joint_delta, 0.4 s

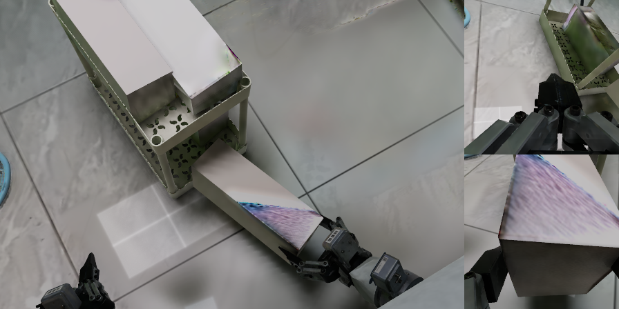R joints -99 44 -7 106 21 12 23, 255 -153 144, 80 30 -52, 36 -93 0, 78. L joints 100 -66 -29 -111 -37 13 8, 378 179 218, 81 -36 -47, -19 -91 37, 0. Camera 118 57 1185, 29 -17 -94, -50 -87 0

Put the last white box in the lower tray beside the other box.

R574549495474509450480460
